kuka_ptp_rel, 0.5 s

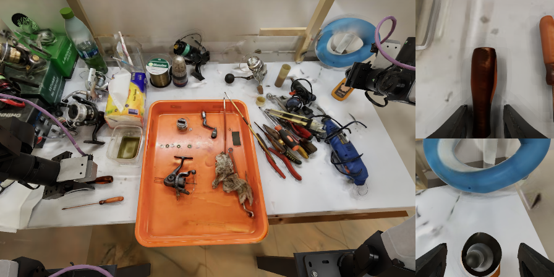R joints -22 116 68 12 -7 -5, 507 -490 104, 79 -19 -58, -23 -97 0, 59. L joints 18 101 43 -40 29 105, 234 300 14, 3 -50 -87, -100 -8 1, 29. Camera 55 13 567, 47 -5 -88, -6 -100 3

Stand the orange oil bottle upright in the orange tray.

R: PTP_REL {A1 0.11, A2 0.97, A3 1.15, A4 -0.19, A5 0.11, A6 0.07}
R: GRIP(59.2)
L: GRIP(29.7)
